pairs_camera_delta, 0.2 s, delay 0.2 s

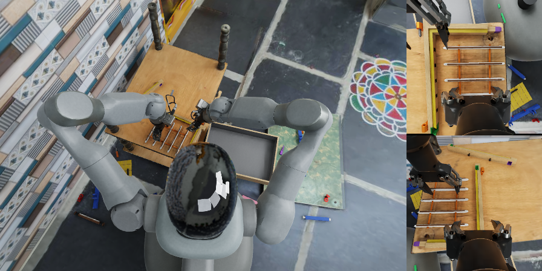R -65 -67 1228, -47 12 88, 41 -85 34, 81. L -203 -9 1234, -2 36 93, -41 85 -34, 85. Camera 1533, 2 -36 -93

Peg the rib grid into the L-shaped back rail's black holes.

R: position x=-1 y=+2 z=+0 rotation rx=+0.2 ry=+0.4 rz=-0.5 grip=+1 | L: position x=+0 y=+0 z=+0 grip=-42
